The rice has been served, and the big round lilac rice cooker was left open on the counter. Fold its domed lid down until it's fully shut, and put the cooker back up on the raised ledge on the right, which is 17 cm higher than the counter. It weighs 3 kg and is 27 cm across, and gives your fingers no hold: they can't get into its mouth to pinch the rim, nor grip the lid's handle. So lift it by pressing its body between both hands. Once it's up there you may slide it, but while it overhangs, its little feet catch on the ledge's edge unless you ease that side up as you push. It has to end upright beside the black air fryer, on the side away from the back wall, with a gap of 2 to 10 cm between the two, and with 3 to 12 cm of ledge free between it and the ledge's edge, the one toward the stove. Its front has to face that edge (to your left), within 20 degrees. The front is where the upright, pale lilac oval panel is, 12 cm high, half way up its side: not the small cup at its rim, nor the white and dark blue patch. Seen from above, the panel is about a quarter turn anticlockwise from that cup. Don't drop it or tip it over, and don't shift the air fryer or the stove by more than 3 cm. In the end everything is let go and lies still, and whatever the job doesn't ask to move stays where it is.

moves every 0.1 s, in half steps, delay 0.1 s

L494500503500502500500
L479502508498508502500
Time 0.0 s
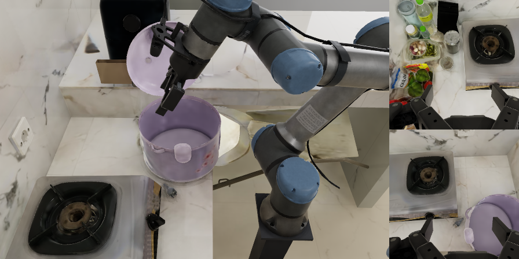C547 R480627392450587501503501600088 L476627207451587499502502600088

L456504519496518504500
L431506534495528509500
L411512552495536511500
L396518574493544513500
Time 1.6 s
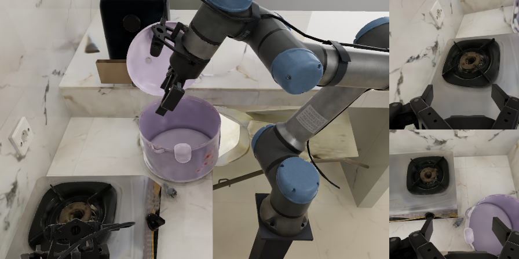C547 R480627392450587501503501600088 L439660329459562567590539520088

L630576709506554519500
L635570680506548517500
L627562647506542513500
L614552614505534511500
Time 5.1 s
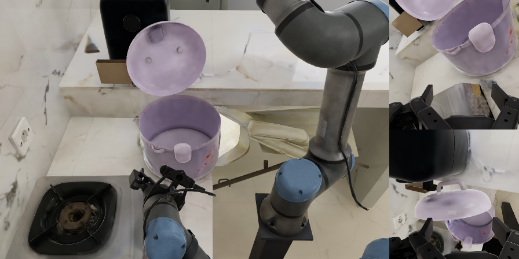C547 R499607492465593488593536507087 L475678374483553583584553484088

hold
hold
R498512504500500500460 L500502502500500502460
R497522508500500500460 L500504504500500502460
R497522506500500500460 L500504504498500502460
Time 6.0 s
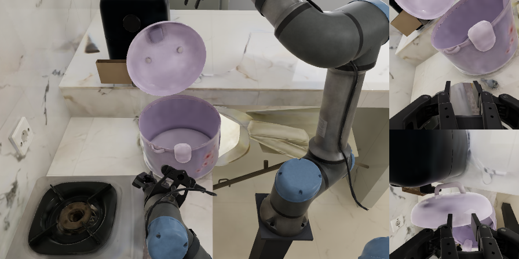C547 R498613494465593488593536507015 L475678375481553583583554484020

R499520506500500500485 L500502504500500502480
R499520506500500500495 L502502504500500502493
R497524508 L500502504
R497530510 L500502504498500502500
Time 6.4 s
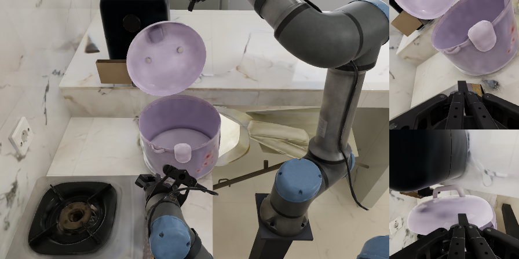C547 R497617495465593488593536507000 L476679375480553583582555485000

R495532513 L500502504
R497528510 L500500504498498502500
R497528510 L501498506
R497528508 L501500506
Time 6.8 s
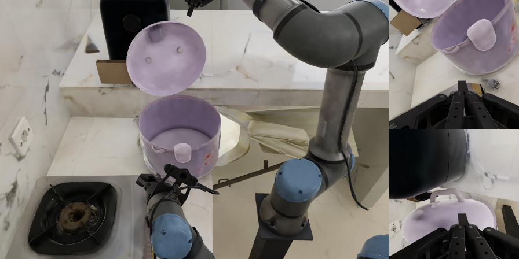C547 R497622497465593488593536507000 L476679376480553582582555485000

R497532510 L503504506500500502500
R495532511 L500500504498500504500
R497528510 L500500504
R497528506 L502502504
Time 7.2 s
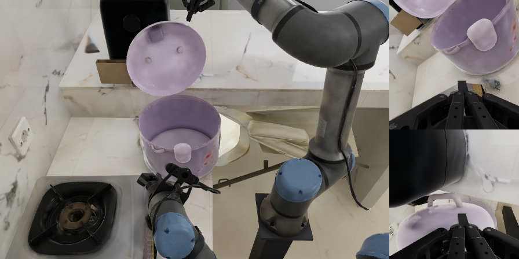C547 R496628499465593488593536507000 L476680377478554581581556484000

R496530504 L503500506500498504500
R496534502 L501502506
R496526500 L501502506
R497516488 L501504506498498502500
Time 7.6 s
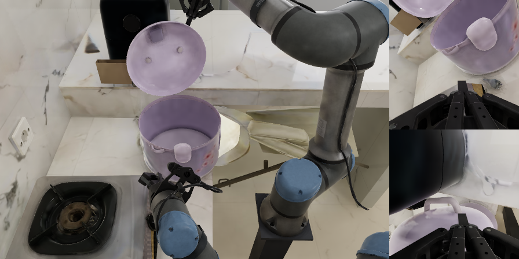C547 R495633500465593488593536507000 L476681377477553581580558485000

R499506476 L501502508
R501502474 L501502506498498504500
R501500474 L501502506
R501496472 L503504508499498506500
